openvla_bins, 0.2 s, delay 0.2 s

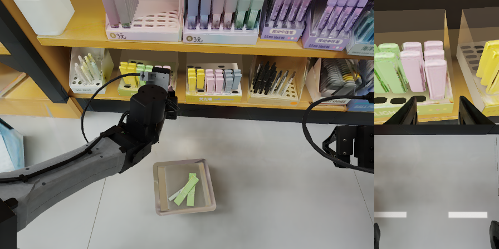R 312 41 409, 2 5 100, 100 4 -2, 98. L -66 -98 618, 12 -64 76, 99 11 -6, 37. Camera 678, 0 -53 -85

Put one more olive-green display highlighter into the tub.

128 128 128 128 128 128 255 127 120 132 128 128 128 99
